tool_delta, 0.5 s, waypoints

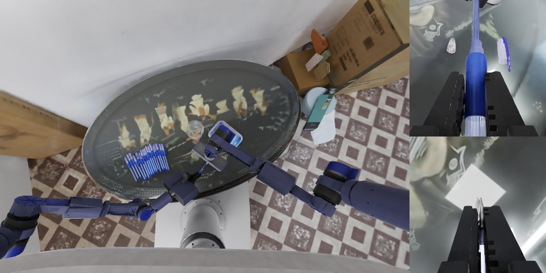R 26 871 86, 0 100 -1, 80 -1 -61, 3. L -31 875 12, 71 44 54, 70 -49 -52, 9. Base. Head 0 76. Camera 932, 0 97 22, 100 0 0

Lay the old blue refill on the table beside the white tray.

R523500500500500500513 L500500500500500500491 B500500500
